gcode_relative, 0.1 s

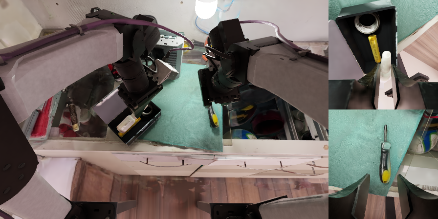R 313 -153 75, 30 3 -95, 14 -99 1, 46. L 275 77 96, -9 -14 -99, -75 -64 16, 18. Camera 59 -13 567, 43 2 -90, 1 -100 -2

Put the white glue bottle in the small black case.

T1 G91 G1 X0.0 Y0.0 Z0.0 A0.0 B0.0 C0.0 S46.4
T2 G91 G1 X-0.4 Y-0.5 Z-1.8 A0.9 B0.8 C0.0 S3.8
